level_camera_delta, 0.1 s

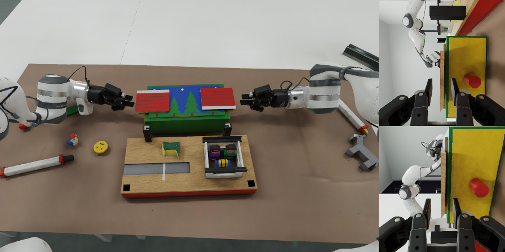R 217 723 633, -100 1 -5, 1 100 0, 33. L -232 725 627, 97 0 -23, 0 100 -1, 33. Camera 827, 0 82 57, 100 0 0

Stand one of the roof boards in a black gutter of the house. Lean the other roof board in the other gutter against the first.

R479503508499502501501 L515501502501498500499
